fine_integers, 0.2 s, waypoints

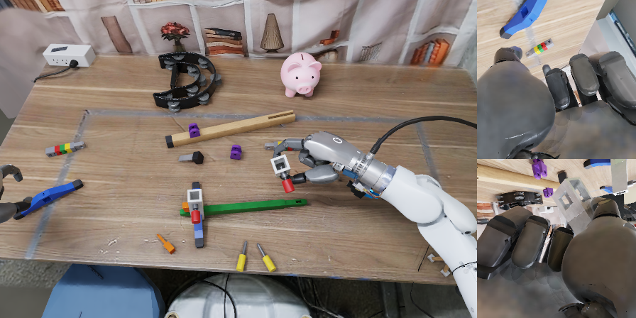R 484 -87 160, -4 75 -66, -87 -35 -35, 31, tips -38 -145 234, -37 -186 234, -9 -140 134, 11 -142 126, 27 -153 114. L 420 489 140, 38 3 -93, 77 54 33, 41, tips -43 144 229, -42 194 229, -13 148 138, 9 151 137, 24 157 119. Camera 111 -3 786, 53 2 -85, 3 -100 0
48449,-8704,15951,-20485,11749,5760,3064,-3761,-14503,23374,-3715,-18569,23429,-864,-13986,13397,1110,-14212,12623,2716,-15270,11384,42037,48851,13995,13356,24604,2962,4127,-4274,14408,22887,-4216,19450,22933,-1298,14836,13834,899,15084,13729,2399,15727,11942

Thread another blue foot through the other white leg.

48459,-8719,15931,-20484,11756,5760,0,-3765,-14493,23376,-3718,-18577,23430,-864,-13986,13397,1110,-14212,12623,2713,-15278,11379,42438,51496,12323,12794,24610,1736,3988,-4312,14334,22903,-4212,19437,22932,-1298,14836,13834,899,15083,13729,2399,15727,11942
